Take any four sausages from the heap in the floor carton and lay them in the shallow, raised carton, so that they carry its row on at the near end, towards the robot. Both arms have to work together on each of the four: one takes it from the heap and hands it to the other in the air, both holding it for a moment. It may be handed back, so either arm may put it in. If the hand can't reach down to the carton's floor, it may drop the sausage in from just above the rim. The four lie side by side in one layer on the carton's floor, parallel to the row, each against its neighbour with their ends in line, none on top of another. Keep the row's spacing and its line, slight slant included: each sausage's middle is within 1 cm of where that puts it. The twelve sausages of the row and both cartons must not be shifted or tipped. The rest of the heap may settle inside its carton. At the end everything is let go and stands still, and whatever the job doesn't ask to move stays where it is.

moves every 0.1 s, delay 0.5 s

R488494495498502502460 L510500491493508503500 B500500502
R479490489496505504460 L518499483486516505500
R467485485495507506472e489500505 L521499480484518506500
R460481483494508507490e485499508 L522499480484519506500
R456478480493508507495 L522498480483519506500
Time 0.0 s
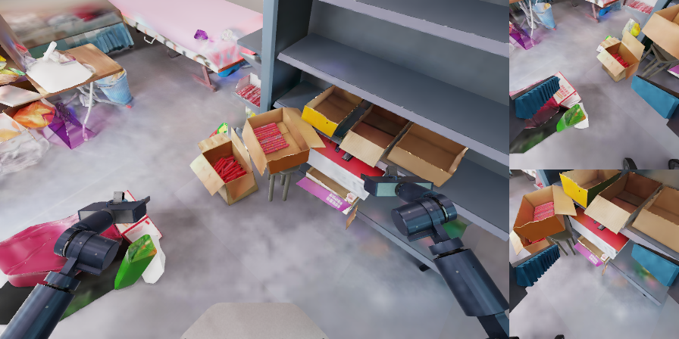C553 R606673376502566575600498499092e610634249 L394687360498567574600499503092e390637233 E500552

R451476479493509509500 L521497479483519506500
R449476479493510509500 L521497480484519506500
R449476479493510508500 L521497480483519506500
R449475479493509508500 L519498482485517505500
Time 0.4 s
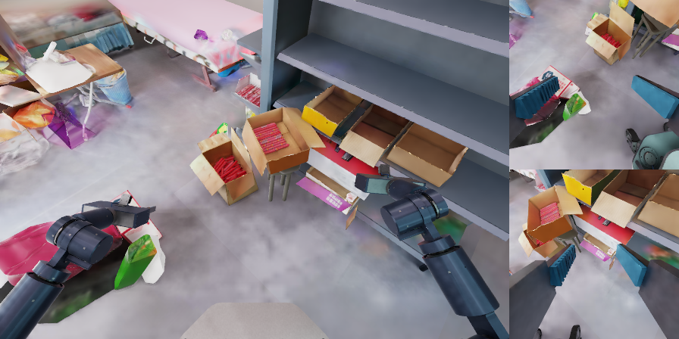C553 R594668371502571571599506491050e604634251 L403688352508581559598505481092e381635240 E500552

R449475479493509509500 L517497485487515505500
R449475479493509509500 L509498493493508503500
R449475479493509509500e473481518 L502497501
R449475479492510509500e477480520 L498499502
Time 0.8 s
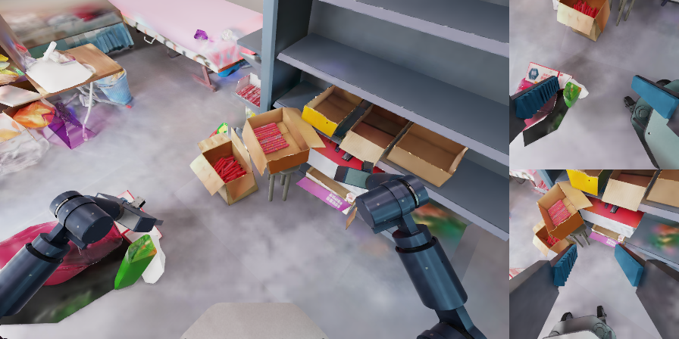C553 R571656362503579562595517474047e586630257 L414687341514595529586503449092e376630255 E500552

R450476479492509508500 L498499502
R448475479493508508500 L499500502
R449475479493509509500 L499500502
R450475480493509509500e497475531
